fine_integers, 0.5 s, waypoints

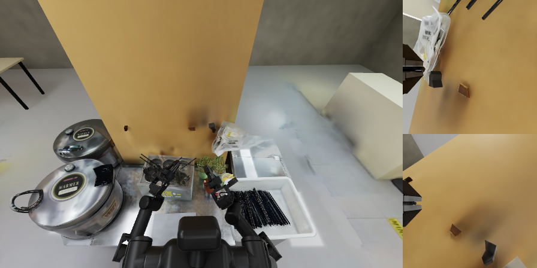R 459 -52 474, 81 49 33, 57 -51 -65, 5. L 543 138 400, 81 -57 16, 6 35 94, 7. Camera -83 8 1317, 70 -2 -71, 0 -100 3
45912,-5209,47385,-13929,1490,-15770,463,54260,13757,39964,11456,8577,5245,693

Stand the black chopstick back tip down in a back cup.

45908,-5117,47193,-13922,1502,-15741,3192,55398,15129,39888,11374,8602,5275,0
